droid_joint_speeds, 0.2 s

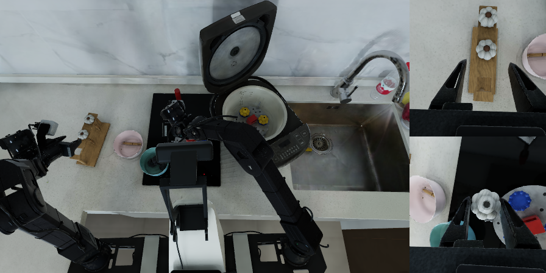R joints 50 131 -108 15 -15 33, 404 81 301, 43 39 -81, 18 -92 -35, 39. L joints 35 85 -37 -16 -37 24, 343 432 364, 71 -12 -69, -17 -99 0, 55. Camera 20 -43 1116, 39 0 -92, -3 -100 -1

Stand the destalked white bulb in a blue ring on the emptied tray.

[0.00, -0.15, 0.52, -0.46, -0.31, -0.66, 1.00, 0.00, 0.00, 0.00, 0.00, 0.00, 0.00, 0.45]
